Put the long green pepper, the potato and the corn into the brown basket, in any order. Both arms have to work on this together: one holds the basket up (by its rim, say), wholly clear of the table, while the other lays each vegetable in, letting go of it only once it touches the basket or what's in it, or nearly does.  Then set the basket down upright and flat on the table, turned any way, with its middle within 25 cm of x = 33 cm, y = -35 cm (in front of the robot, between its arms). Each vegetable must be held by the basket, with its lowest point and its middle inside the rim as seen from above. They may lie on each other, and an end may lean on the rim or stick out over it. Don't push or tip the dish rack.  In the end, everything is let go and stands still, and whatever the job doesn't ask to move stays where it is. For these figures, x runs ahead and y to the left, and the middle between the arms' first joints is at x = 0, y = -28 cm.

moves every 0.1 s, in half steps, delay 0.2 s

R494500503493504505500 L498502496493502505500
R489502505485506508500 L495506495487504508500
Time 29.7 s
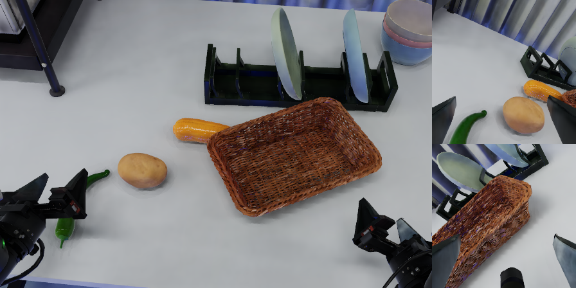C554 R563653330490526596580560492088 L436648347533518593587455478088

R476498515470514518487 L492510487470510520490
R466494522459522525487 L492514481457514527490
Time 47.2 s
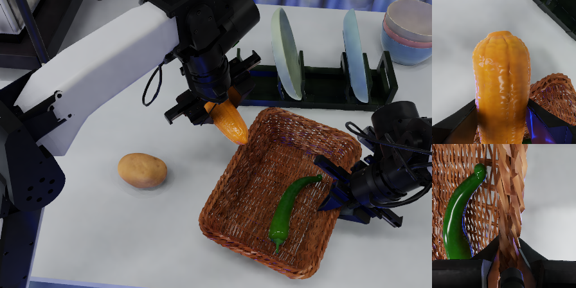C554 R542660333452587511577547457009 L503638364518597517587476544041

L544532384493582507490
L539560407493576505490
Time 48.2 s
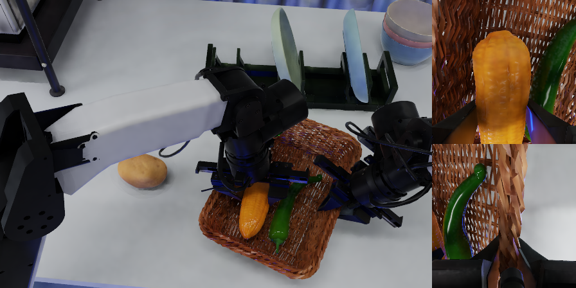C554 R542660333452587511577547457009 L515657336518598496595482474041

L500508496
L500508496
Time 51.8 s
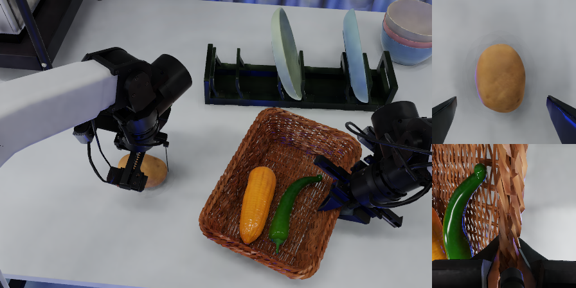C554 R542660333452587511577547457009 L466658359488597520525483595087

L494500499
L496500500
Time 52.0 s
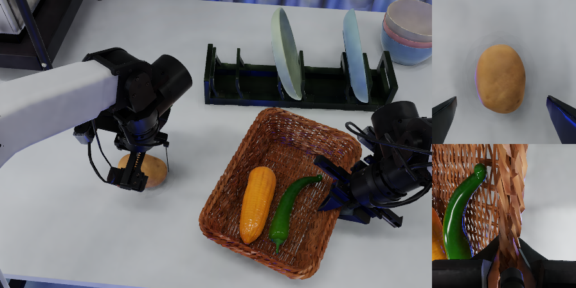C554 R542660333452587511577547457009 L465658359488597520524483596087

hold
hold
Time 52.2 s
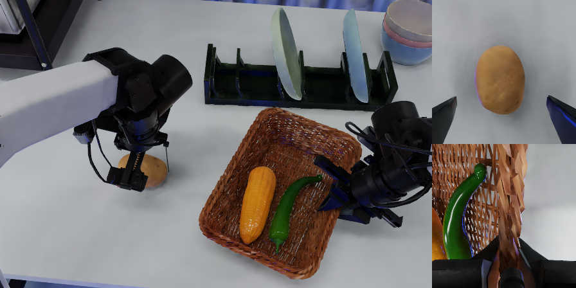C554 R542660333452587511577547457009 L465658359487597521524483596087

hold
hold
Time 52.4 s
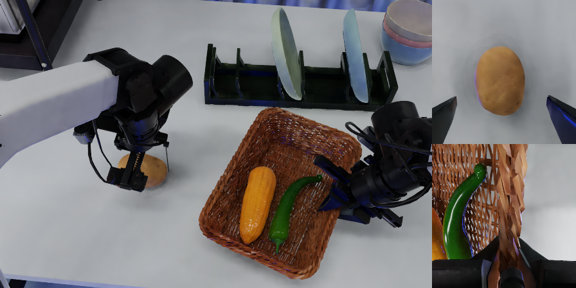C554 R542660333452587511577547457009 L465658359487597521524483596087

L498512502500498500500
L496524502500494500500
L493548507500490500500
L492562513500488498500
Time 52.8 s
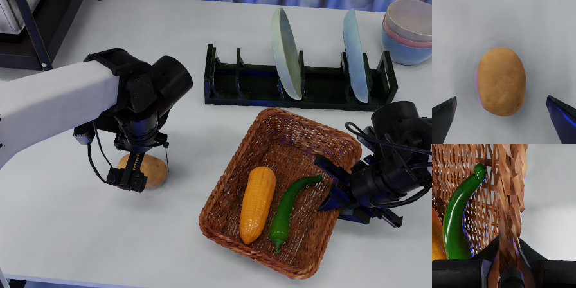C554 R542660333452587511577547457009 L465658359487597520524483596087

L492560515500492498500
L496550515
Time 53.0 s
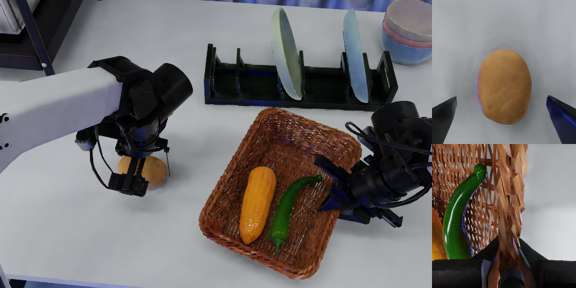C554 R542660333452587511577547457009 L464664359485597519521484597087

L499532510
L499522506
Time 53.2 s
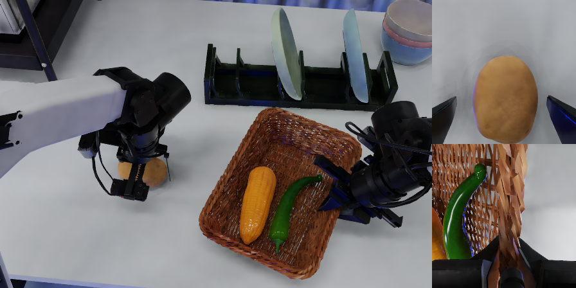C554 R542660333452587511577547457009 L463669360485597519518484597087

L500510504500502498460
L500506502500502500460
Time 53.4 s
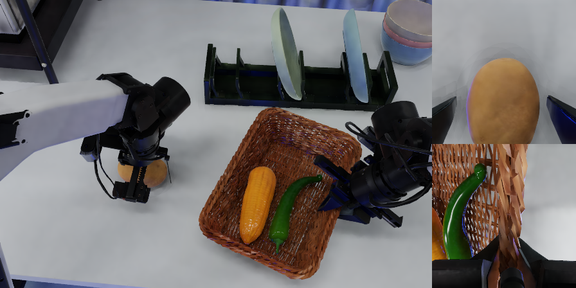C554 R542660333452587511577547457009 L463672361485597519517484597087

L500504500500502500460
L500504500500502500460
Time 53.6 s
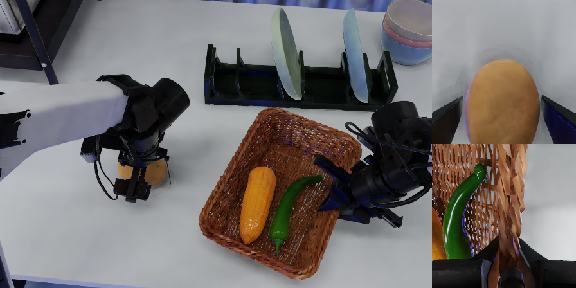C554 R542660333452587511577547457009 L463672361485597519517484597068

L500504500500502498460
L500504500500502498460
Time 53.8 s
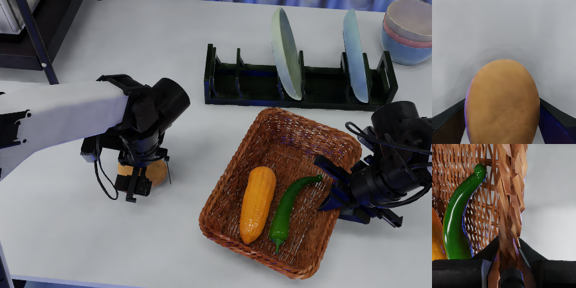C554 R542660333452587511577547457009 L463672361485597519518483597061

L500504500500500500460
L502488500
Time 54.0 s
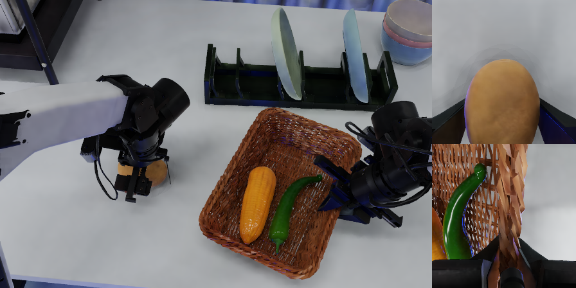C554 R542660333452587511577547457009 L463672361485597520518483597060

L502472500
L522434497505518495490
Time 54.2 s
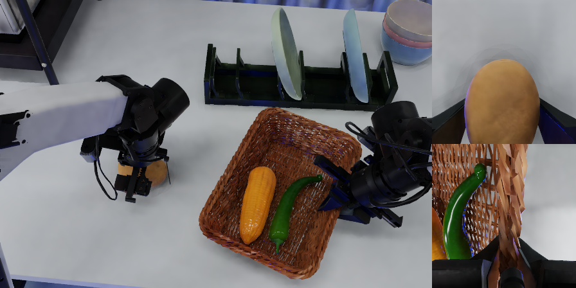C554 R542660333452587511577547457009 L463672362485597520518483597060

L540404495511536493490
L562394495515548490490
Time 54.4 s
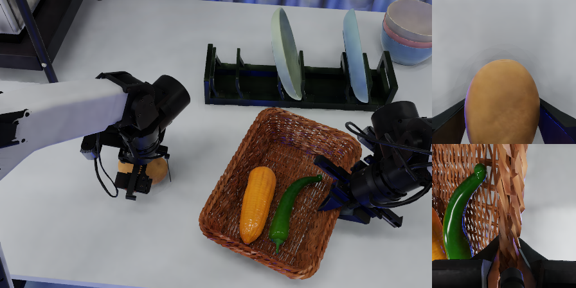C554 R542660333452587511577547457009 L463670362486597520519483597060

L570404494513550492490
L555432491507540495490
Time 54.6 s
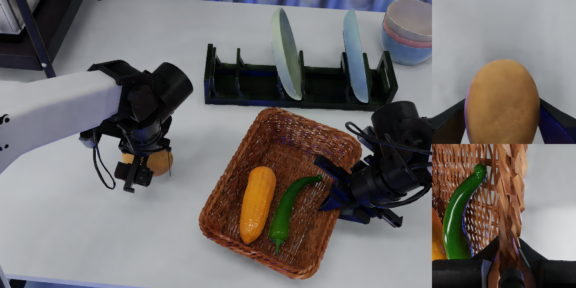C554 R542660333452587511577547457009 L466663362490596524527479594060

L537454493506528497490
L518476496504514498490
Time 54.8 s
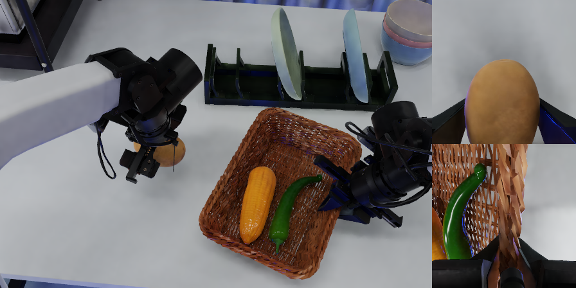C554 R542660333452587511577547457009 L473654362497595530540474588060

L508486497502506498490
L504490500
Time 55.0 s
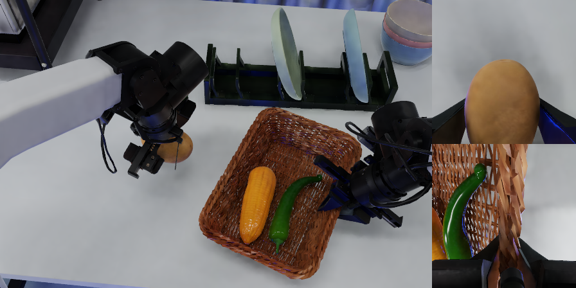C554 R542660333452587511577547457009 L477650361500595532548472583060

L502490500
L502490500
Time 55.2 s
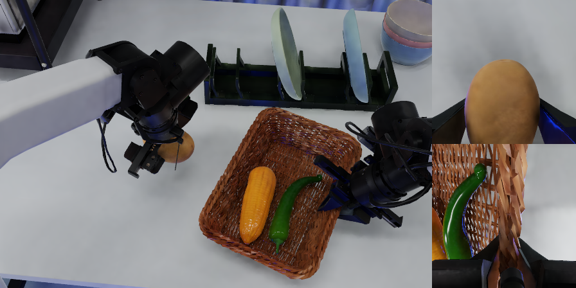C554 R542660333452587511577547457009 L477649361501595532550472582060

L502492500
L502494500
L502496500
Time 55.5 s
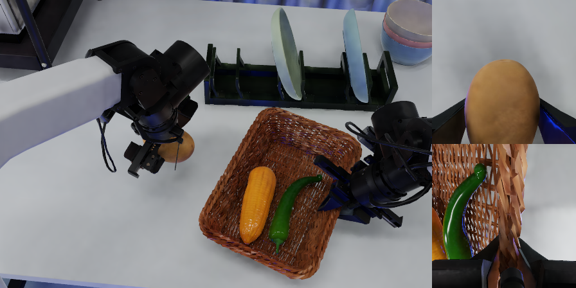C554 R542660333452587511577547457009 L478649361502595532550472582060

hold
hold
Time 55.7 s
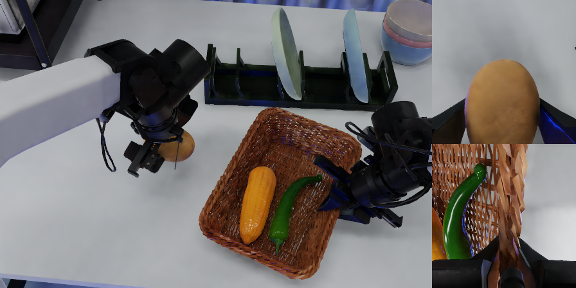C554 R542660333452587511577547457009 L478648361502595532550471582060

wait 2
L516488498500510500490
L532478498502518502490
L574464495502540502490
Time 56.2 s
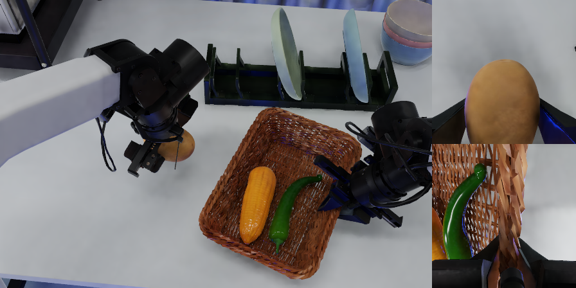C554 R542660333452587511577547457009 L478648361502595532551471581060

L604456491502558504490
L628460489502570504490
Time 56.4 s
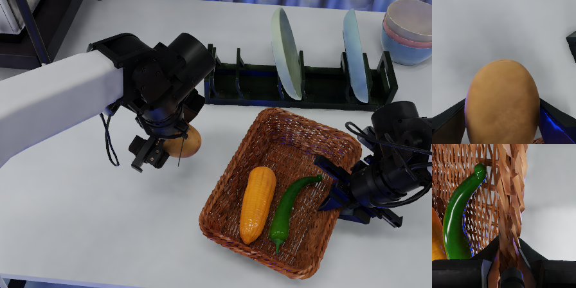C554 R542660333452587511577547457009 L481645361504594533554470578060

L634470488503572506490
L638500489501574506490
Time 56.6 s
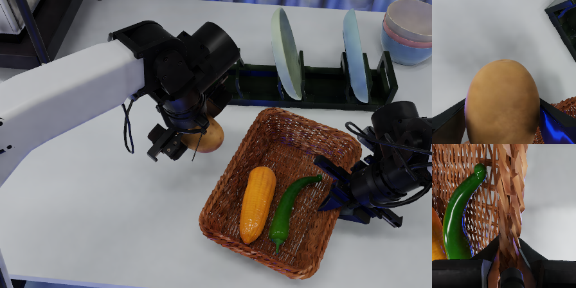C554 R542660333452587511577547457009 L494639360512594533570468564060

L636520490503574506490
L614562496503572506490
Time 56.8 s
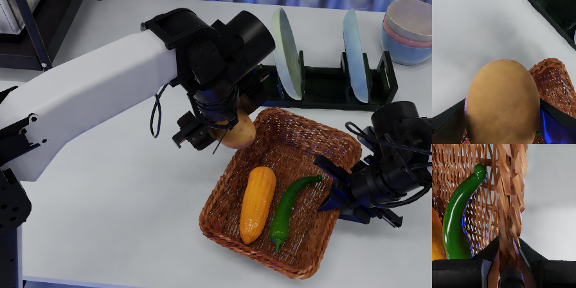C554 R542660333452587511577547457009 L508636360519593531583468545060

L595592501503570506490
L560594509502544504490
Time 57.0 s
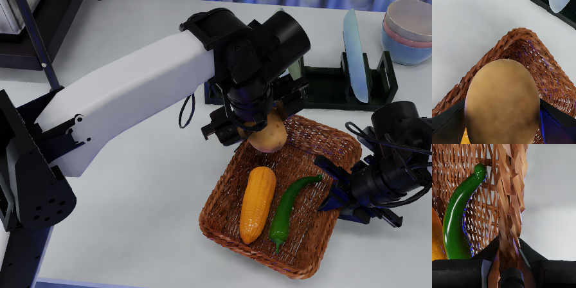C554 R542660333452587511577547457009 L520639359524593526592469525060

L536578512502520500490
L519548510503506496490
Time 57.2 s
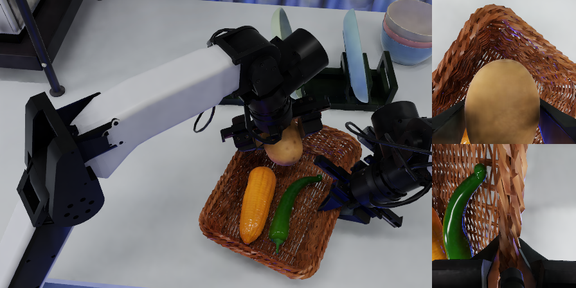C554 R542660333452587511577547457009 L527648359526594521596472507060

L515534508
L509518505
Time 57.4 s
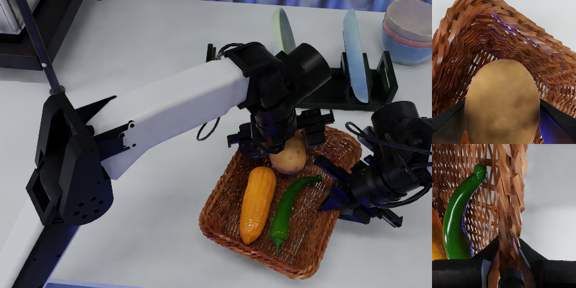C554 R542660333452587511577547457009 L530654359527594520596472501060

L507508505
L504508502
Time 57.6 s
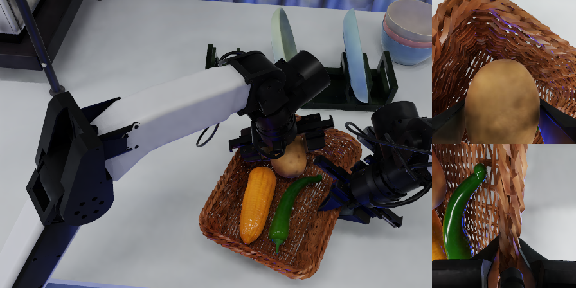C554 R542660333452587511577547457009 L530657360528594520596471501060

L502506502
L502506502
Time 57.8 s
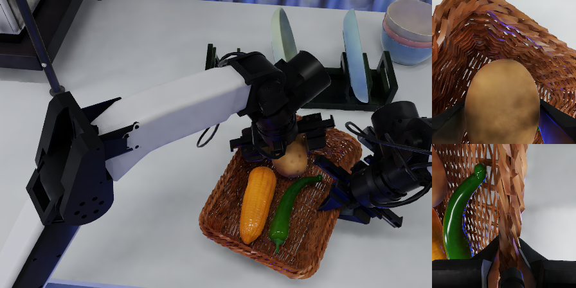C554 R542660333452587511577547456009 L531657360529593521596471500060

L502506502
L502506502
L502506500
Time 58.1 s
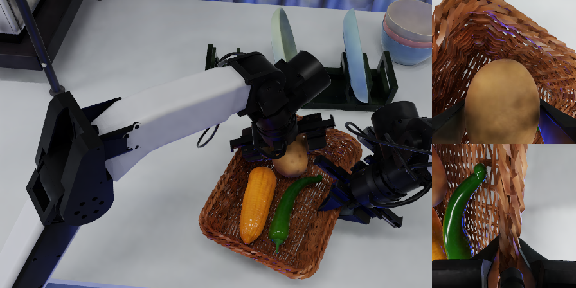C554 R542660333453587511577547456009 L531657360529593521595470500060

L500504500
L500504500
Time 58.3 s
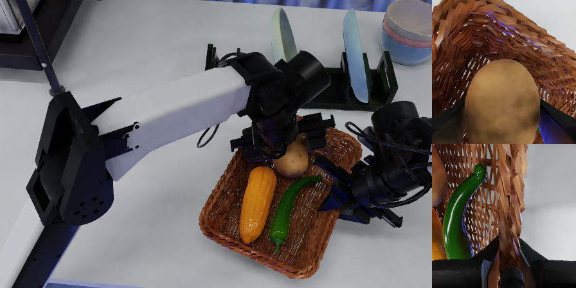C554 R542660333453587511577547456009 L531657360529593521595470500060

L500504500
hold
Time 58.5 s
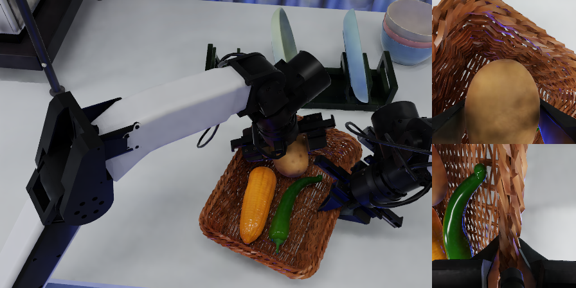C554 R542660333453587511577547456009 L531657360530593521595470500060

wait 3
L498502500500500502515
L498502500498500502515
L498502500500500502513
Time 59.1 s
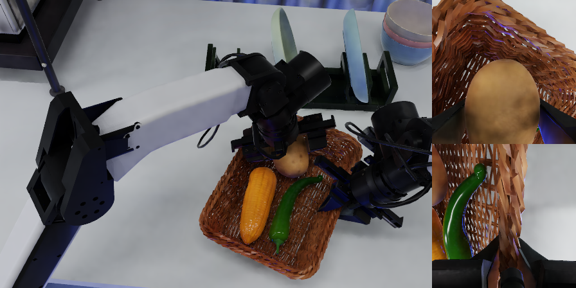C554 R542660333453588511577547456009 L531657360530593521595470500061

L500494500
L498494502
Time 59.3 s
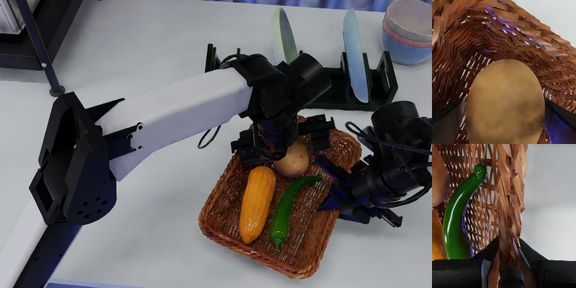C554 R541660333452587511577547457009 L531658360528594520596471500072

L498494502
L500494500
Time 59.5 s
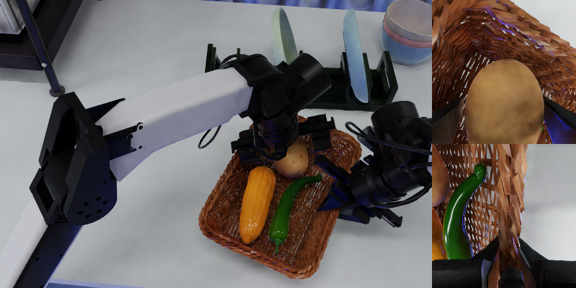C554 R541660333452587511577547457009 L531658360528594520596471501074

L498478498
L496462497
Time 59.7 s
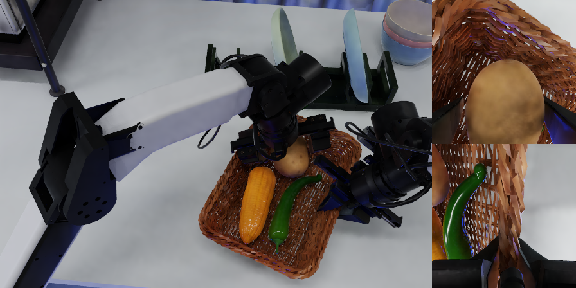C554 R541660333452587511577547457009 L531658360528594520596471501074

L481424492
L466394486
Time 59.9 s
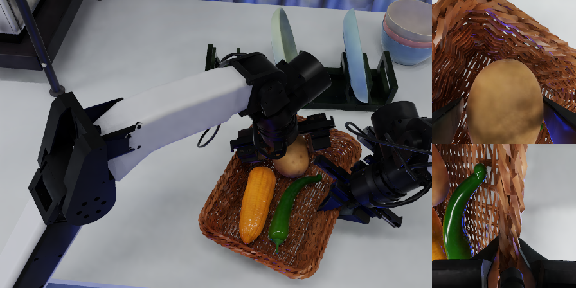C554 R541660333452587511577547457009 L531657360528594521596471501074

R502510500 L424408485
R502520500 L387440485
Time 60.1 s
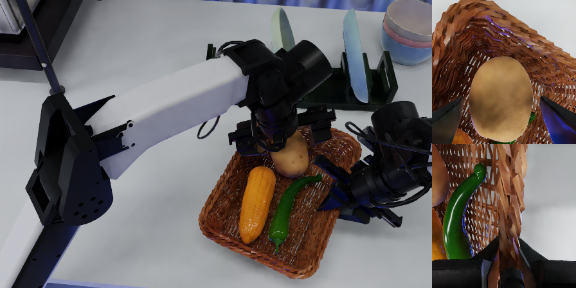C554 R541660333452587511577547457009 L529649359529593521596471500074

R500542500500500498492 L370482488496500500509
R500558500500500496492 L368502494498500498509
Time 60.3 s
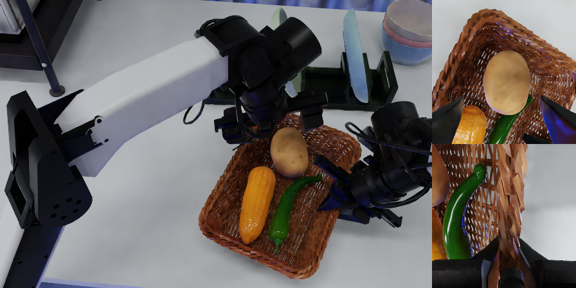C554 R541661333452587511577547457009 L521640357529593521596471500074

R500550500 L376510493500502496509
R502536504 L383508496
